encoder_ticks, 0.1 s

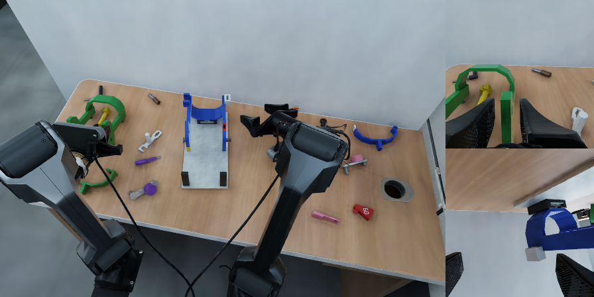R joints -21 121 -63 90 64 55, 448 -93 84, 54 76 -35, -75 63 22, 90. L joints 55 96 -19 61 -63 -16, 301 300 97, 95 4 -31, 4 -100 0, 26. Camera -178 -117 807, 56 11 -82, 20 -98 1
1810,3424,1331,3072,2773,2671,90,2678,3142,1836,2738,1336,1863,26

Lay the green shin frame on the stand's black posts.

1810,3424,1331,3072,2773,2671,91,2663,3154,1828,2720,1338,1871,26
